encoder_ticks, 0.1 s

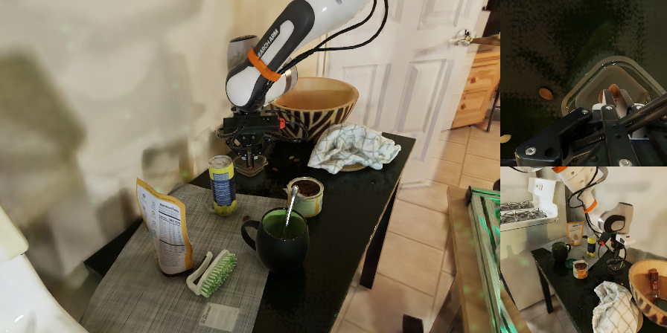R joints -5 42 -8 -99 8 141 48, 653 -140 35, 0 0 -100, 91 42 0, 11. Camera 302 575 540, 37 -75 -55, -91 -41 -5
1994,2527,1957,927,2138,3649,2593,11

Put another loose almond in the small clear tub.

1993,2527,1957,927,2138,3649,2593,2
